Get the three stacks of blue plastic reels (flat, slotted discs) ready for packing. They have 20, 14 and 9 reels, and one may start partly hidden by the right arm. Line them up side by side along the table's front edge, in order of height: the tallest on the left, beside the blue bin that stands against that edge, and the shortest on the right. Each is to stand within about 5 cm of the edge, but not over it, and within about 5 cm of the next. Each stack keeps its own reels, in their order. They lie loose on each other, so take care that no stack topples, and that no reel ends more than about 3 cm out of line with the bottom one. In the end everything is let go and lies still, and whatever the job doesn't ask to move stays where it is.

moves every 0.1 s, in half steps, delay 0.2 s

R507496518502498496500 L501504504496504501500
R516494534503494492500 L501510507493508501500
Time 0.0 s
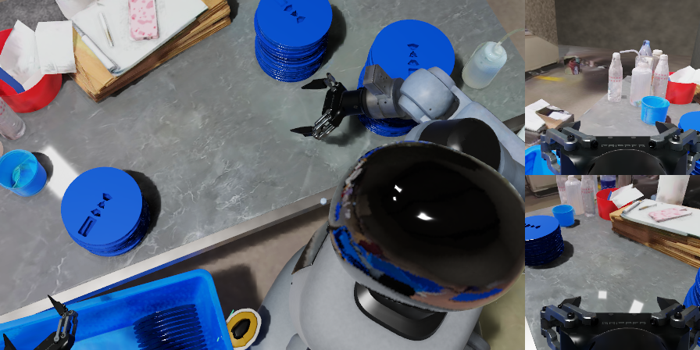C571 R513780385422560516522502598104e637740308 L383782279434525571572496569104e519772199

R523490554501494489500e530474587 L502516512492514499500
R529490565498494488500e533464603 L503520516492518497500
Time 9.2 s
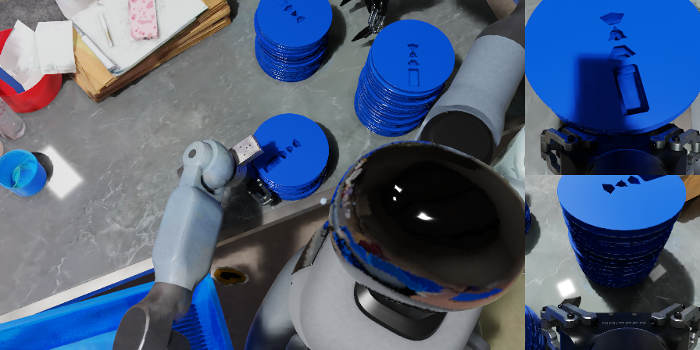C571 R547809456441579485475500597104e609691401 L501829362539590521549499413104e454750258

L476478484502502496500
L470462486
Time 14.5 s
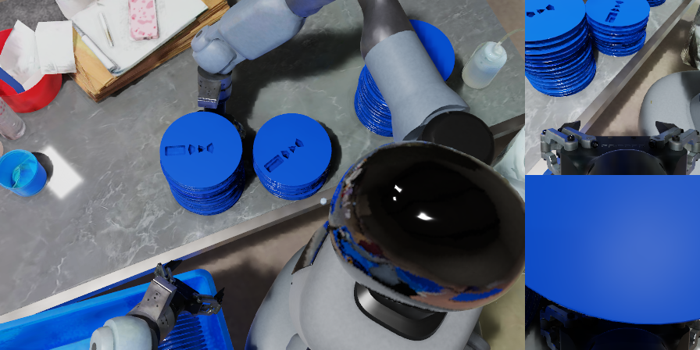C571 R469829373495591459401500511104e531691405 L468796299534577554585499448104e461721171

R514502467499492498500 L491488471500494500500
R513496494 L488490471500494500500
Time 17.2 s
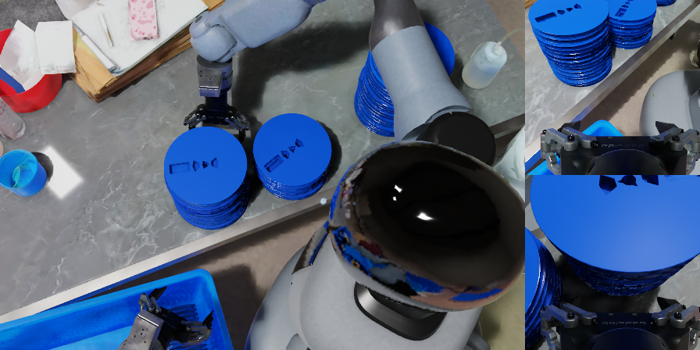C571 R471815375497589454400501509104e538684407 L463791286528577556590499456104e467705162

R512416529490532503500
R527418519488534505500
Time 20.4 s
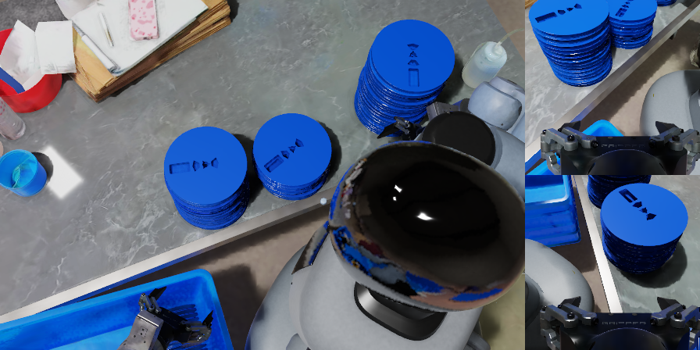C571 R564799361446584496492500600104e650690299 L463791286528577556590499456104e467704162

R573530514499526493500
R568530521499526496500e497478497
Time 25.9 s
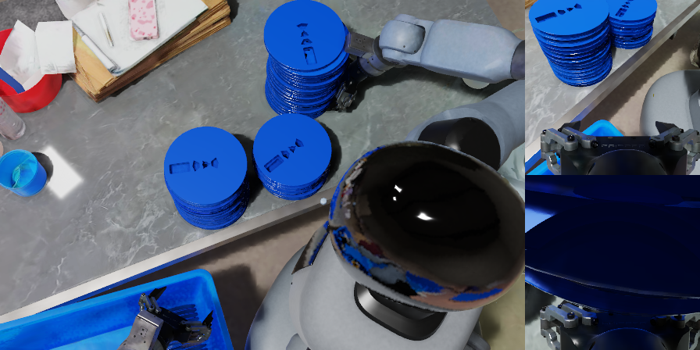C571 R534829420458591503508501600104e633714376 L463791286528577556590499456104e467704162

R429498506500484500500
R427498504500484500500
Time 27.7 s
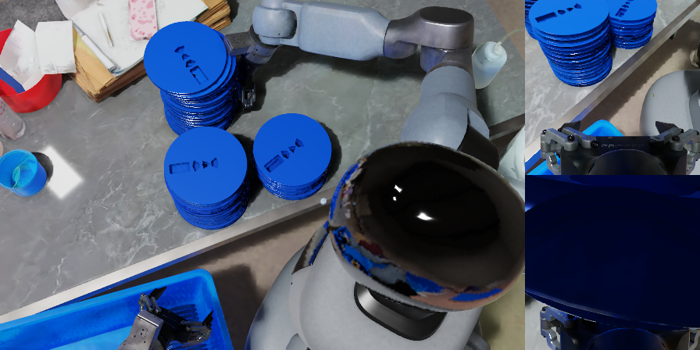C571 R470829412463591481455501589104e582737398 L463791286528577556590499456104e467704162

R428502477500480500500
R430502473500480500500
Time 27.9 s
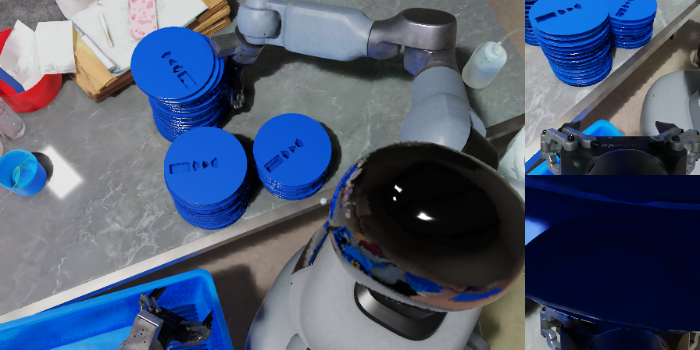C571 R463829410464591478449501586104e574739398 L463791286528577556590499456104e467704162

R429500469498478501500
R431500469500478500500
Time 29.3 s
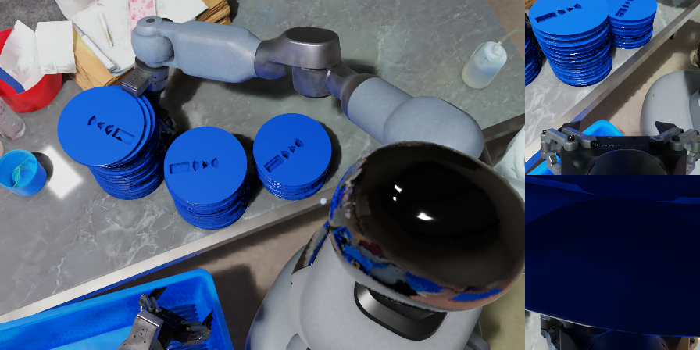C571 R424829380484590461408500539104e521736384 L463791286528577556590499456104e467704162

R481502429500472497500
R484502426500472497500
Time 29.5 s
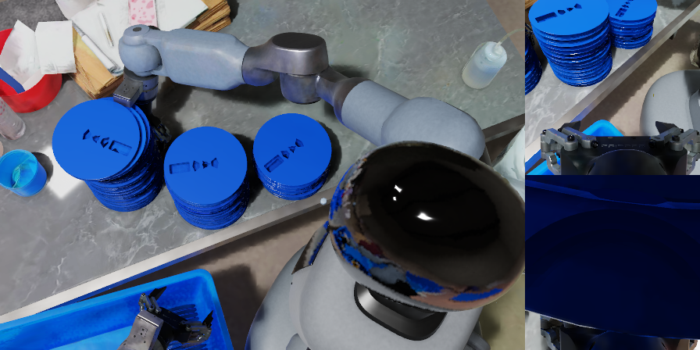C571 R422829373487590459404500530104e515735381 L463791286528577556590499456104e467704162

R493502424500474500500
R499502425500476500500
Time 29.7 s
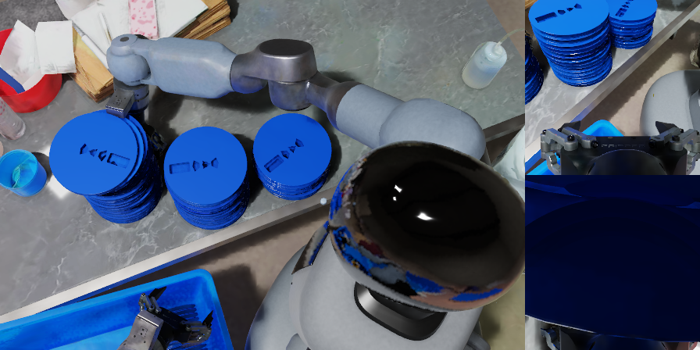C571 R420829366492590458402501520104e511735377 L463791286528577556590499456104e467704162

R508502430500478500500e492498494
R510502426500480500500e496498498
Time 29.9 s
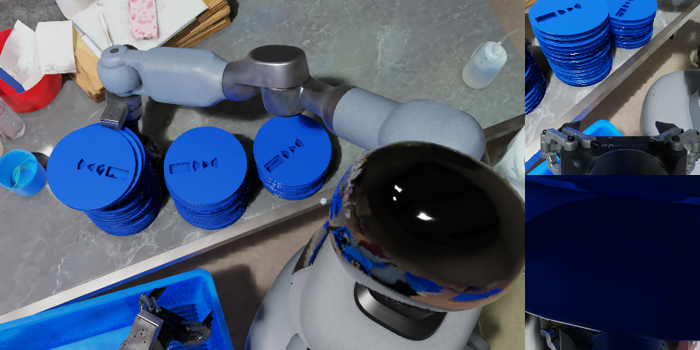C571 R420829360495591458401500513104e509734375 L463791286528577556590499456104e467704162

R513502444502484499500
R514500454500488500500
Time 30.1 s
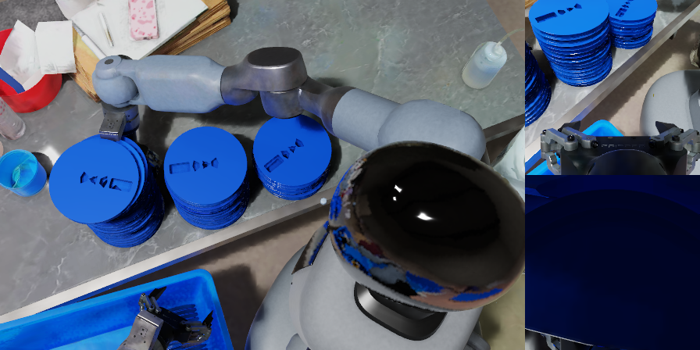C571 R421829352498591458400500506104e508734374 L463791286528577556590499456104e467704162

R510500475497494500500
R507500496
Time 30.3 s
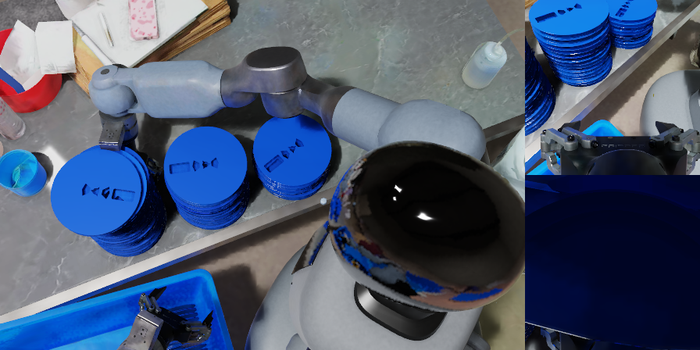C571 R422829349499591458400500502104e509735375 L463791286528577556590499456104e467704162

R504492520
R502482533497500500500e493474514
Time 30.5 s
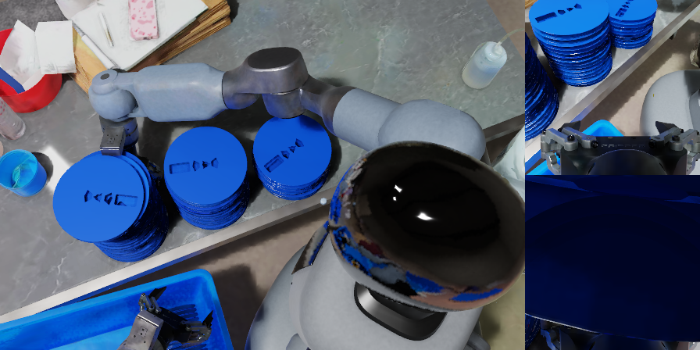C571 R423829348500590457400500501104e509735375 L463791286528577556590499456104e467704162

R497464534e497466524
R500456537500502500500
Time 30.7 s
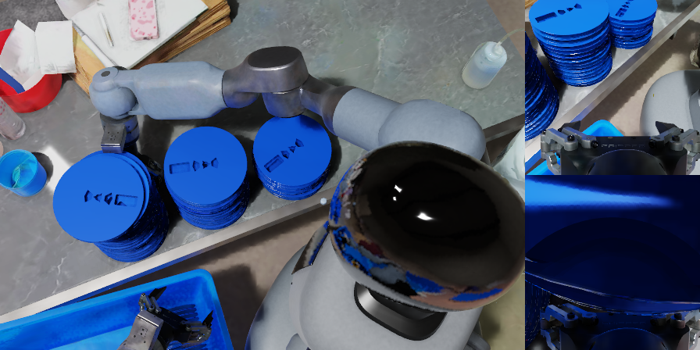C571 R423827349500589455400500501104e509733376 L463791286528577556590499456104e467704162

R498446528497504500500
R495442528497506500500
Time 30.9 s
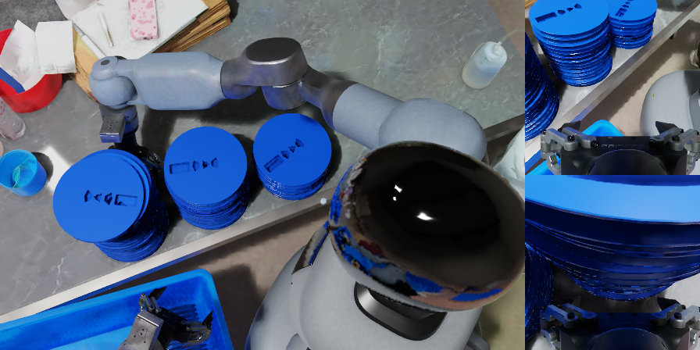C571 R423822353500589455400501501104e509730379 L463791286528577556590499456104e467704162

R491434539498512501500
R493428548498516501500
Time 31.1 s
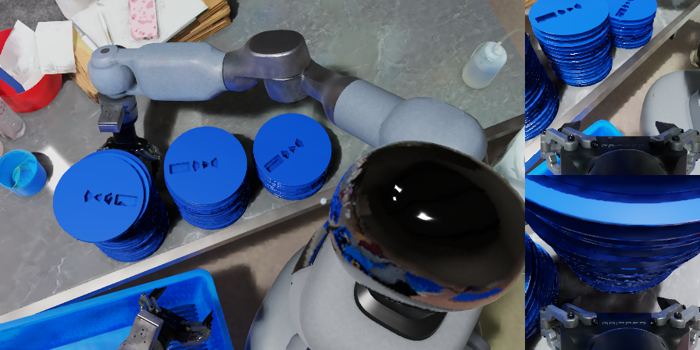C571 R423817356499589454400501504104e510728381 L463791286528577556590499456104e467704162

R509414553496518501500e544456560
R520402551494520502500e558452568
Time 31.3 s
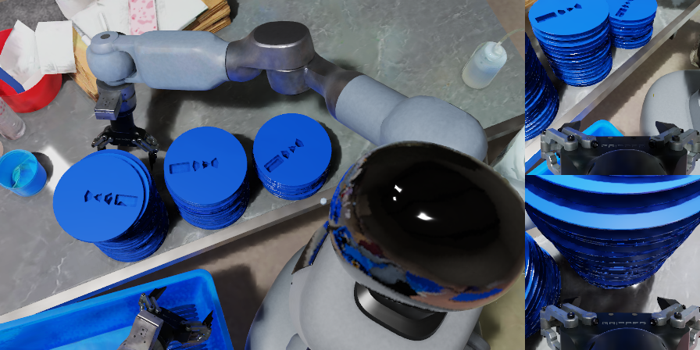C571 R422810361496588454400501510104e513725385 L463791286528577556590499456104e467704162

R531404555496520501500
R534406540494518502500
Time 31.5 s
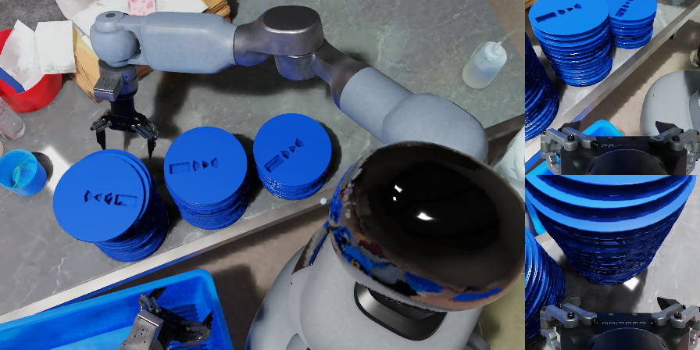C571 R423800367492587452402501518104e518721392 L463791286528577556590499456104e467704162

R528422526495512504500
R523438520497510503500
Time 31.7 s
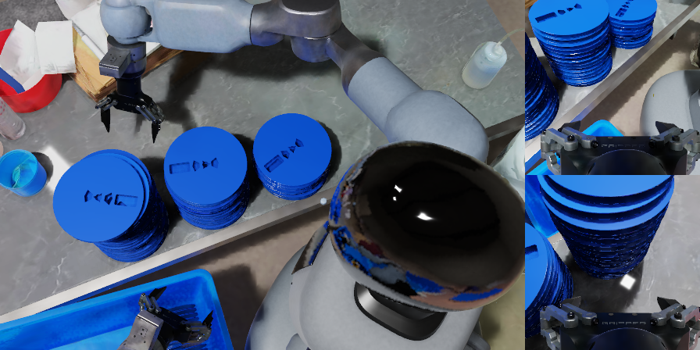C571 R427791372488586450403501526104e525718397 L463791286528577556590499456104e467704162

R512468505e521472519
R503488500e506478510
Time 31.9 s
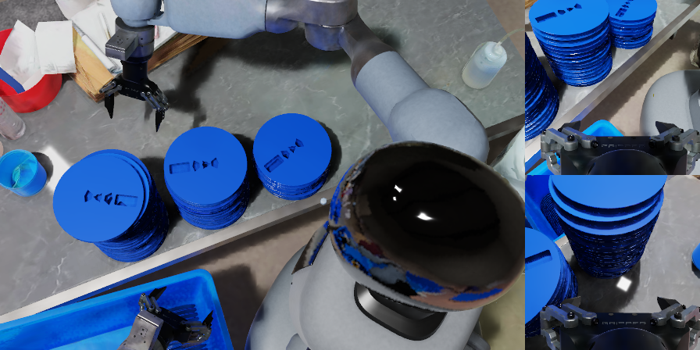C571 R429784374485585450404501529104e530715401 L463791286528577556590499456104e467704162

R503504500
hold
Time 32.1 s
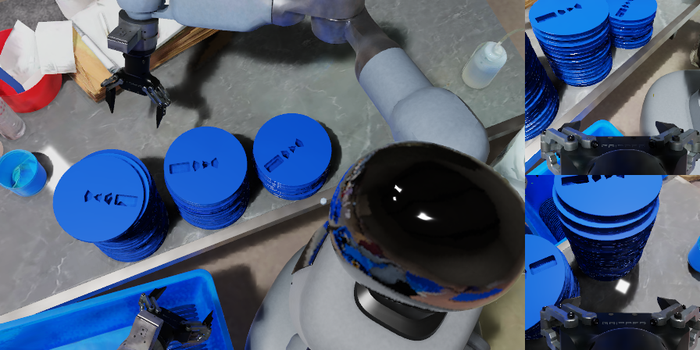C571 R430783375485585450405501530104e531713402 L463791286528577556590499456104e467704162

hold
hold
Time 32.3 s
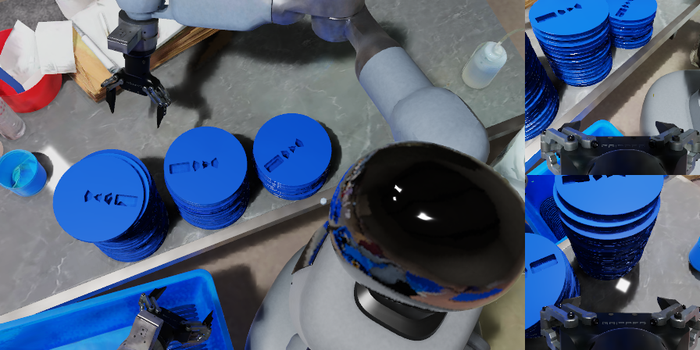C571 R430783375485585450405501530104e531713402 L463791286528577556590499456104e467704162

hold
hold
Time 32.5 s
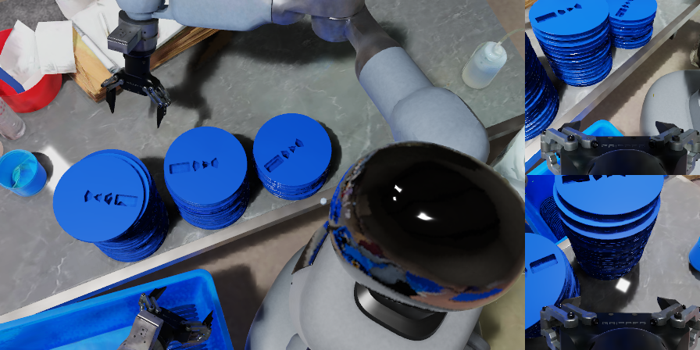C571 R430783375485585450405501530104e531713402 L463791286528577556590499456104e467704162

hold
hold
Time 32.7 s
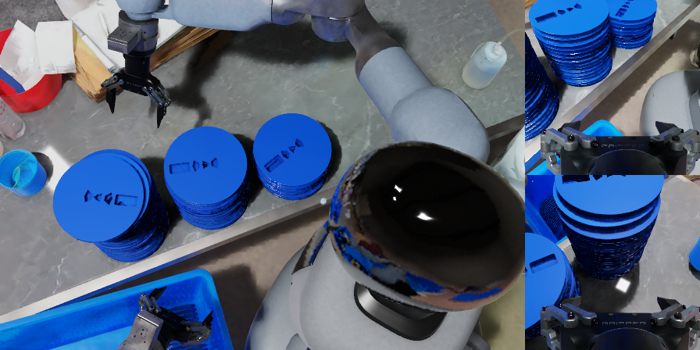C571 R430783375485585450405501530104e531713402 L463791286528577556590499456104e467704162

hold
hold
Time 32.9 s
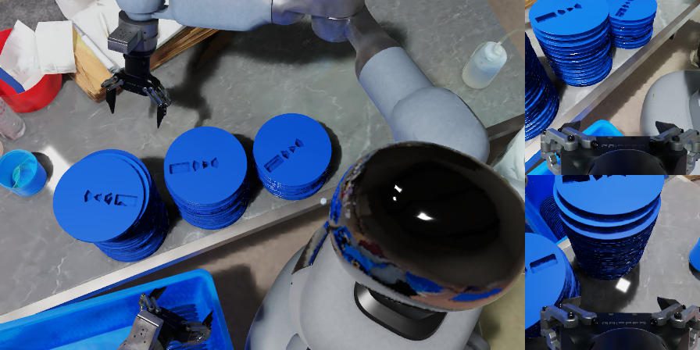C571 R430783375485585450405501530104e531713402 L463791286528577556590499456104e467704162

hold
hold
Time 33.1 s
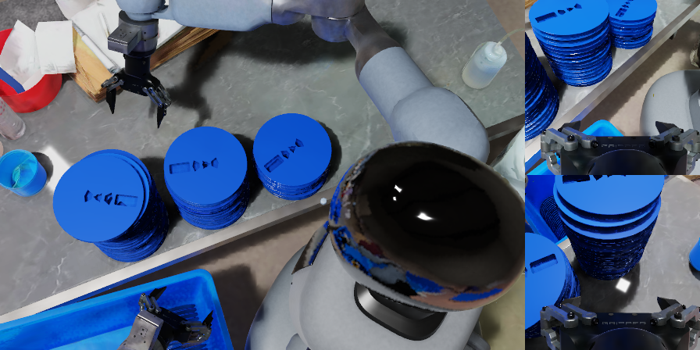C571 R430783375485585450405501530104e531713402 L463791286528577556590499456104e467704162

hold
hold
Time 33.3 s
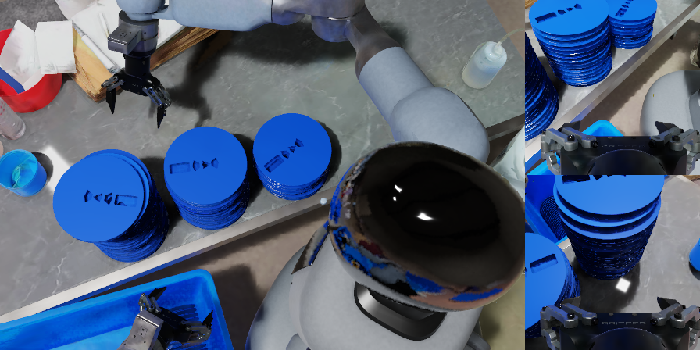C571 R430783375485585450405501530104e531713402 L463791286528577556590499456104e467704162

done
